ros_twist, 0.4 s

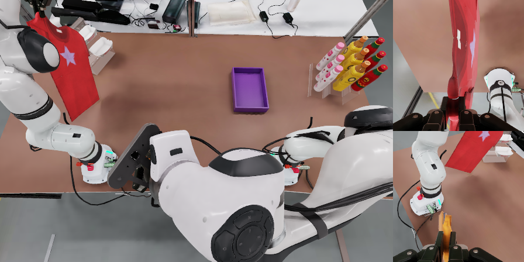R -137 110 616, 41 54 -73, 85 -51 10, 11. L 460 611 555, -46 23 -86, -18 -97 -16, 11. Camera -245 -20 1088, 36 -1 -93, 1 -100 1

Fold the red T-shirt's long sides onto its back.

right_twist: {linear: {x: 0.000, y: 0.000, z: 0.000}, angular: {x: 0.00, y: 0.00, z: 0.00}}
right_gripper: {position: 0.000}
left_twist: {linear: {x: 0.000, y: 0.000, z: 0.000}, angular: {x: 0.00, y: 0.00, z: 0.00}}
left_gripper: {position: 0.000}
